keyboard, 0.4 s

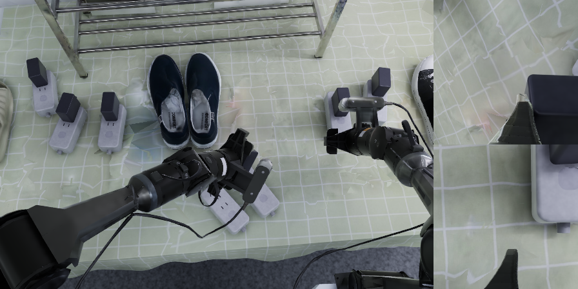R 297 796 344, -1 92 40, 100 1 0, 73. L 52 746 280, 44 81 40, -42 58 -70, 56. Camera 854, 0 92 39, 100 0 0

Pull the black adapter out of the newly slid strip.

L> d3 f1 w12 i3 e11 j11 x6
